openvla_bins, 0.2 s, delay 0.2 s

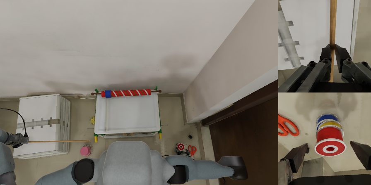R 376 502 1406, 9 -13 99, -98 -20 6, 84. L -826 362 1141, -10 38 92, 4 92 -38, 10. Camera 1568, 2 -37 -93

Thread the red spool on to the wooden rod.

129 127 133 128 128 128 214 128 128 128 128 128 128 0
